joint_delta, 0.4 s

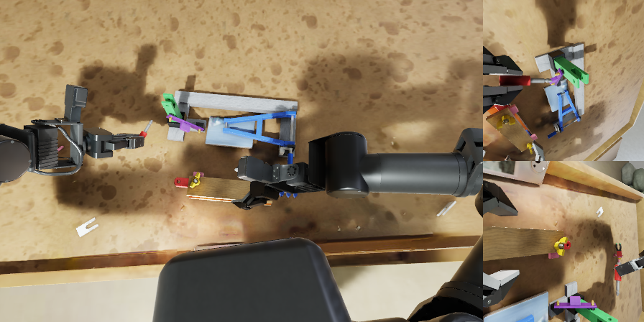R joints 109 -124 -79 -130 -64 32 -1, 315 -11 105, 15 69 -71, 98 -21 1, 79. L joints -55 70 -62 -99 89 51 -21, 456 239 152, 25 -69 -68, -54 -68 49, 16. Camera 146 -2 848, 30 -4 -95, -11 -99 0

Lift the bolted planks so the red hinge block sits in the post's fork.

R500500500500500500500501 L542485552545557524520484
